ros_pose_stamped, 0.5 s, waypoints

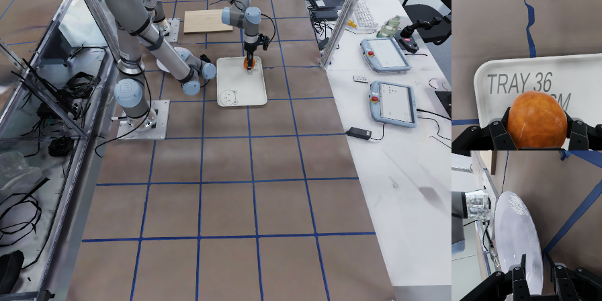R 189 -13 30, -55 65 -51, 34 -39 -86, 28. L 577 0 29, 0 0 -100, -3 -100 0, 62. Camera 445 -1095 1003, -1 47 -88, 100 -1 -2
right_pose: {position: {x: 0.1895, y: -0.0131, z: 0.0304}, orientation: {x: -0.816, y: -0.301, z: 0.169, w: 0.463}}
right_gripper: {position: 0.0276}
left_pose: {position: {x: 0.5774, y: -0.0001, z: 0.0290}, orientation: {x: 1.000, y: -0.016, z: -0.001, w: 0.002}}
left_gripper: {position: 0.0621}

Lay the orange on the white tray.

right_pose: {position: {x: 0.1884, y: -0.0128, z: 0.0304}, orientation: {x: -0.816, y: -0.301, z: 0.169, w: 0.463}}
right_gripper: {position: 0.0002}
left_pose: {position: {x: 0.5769, y: 0.0009, z: 0.0274}, orientation: {x: 1.000, y: -0.016, z: -0.002, w: 0.003}}
left_gripper: {position: 0.0816}
